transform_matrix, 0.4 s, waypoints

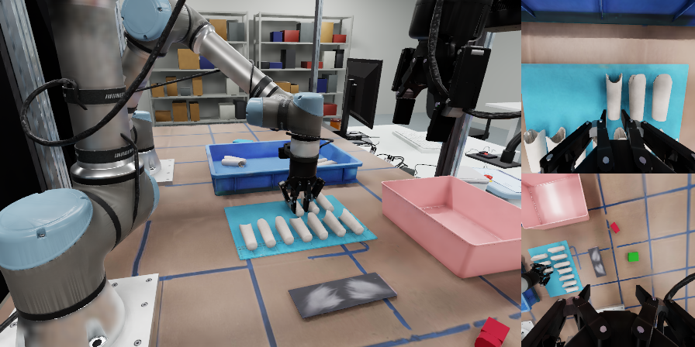R 496 -461 350, -7 1 -100, -21 -98 0, 87. L 494 -64 27, 0 5 -100, 100 4 0, 32. Camera 213 -791 448, 20 90 -37, 98 -22 1
right matrix: 0.976 -0.206 -0.071 0.496 -0.206 -0.978 0.015 -0.461 -0.072 0.000 -0.997 0.350; gripper: 0.087
left matrix: -0.043 0.999 -0.004 0.494 0.998 0.043 0.047 -0.064 0.047 -0.002 -0.999 0.027; gripper: 0.032

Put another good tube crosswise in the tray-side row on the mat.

right matrix: 0.976 -0.206 -0.071 0.496 -0.205 -0.979 0.015 -0.461 -0.072 0.000 -0.997 0.350
left matrix: -0.035 0.999 -0.007 0.491 0.999 0.035 0.040 -0.051 0.041 -0.005 -0.999 0.080; gripper: 0.031
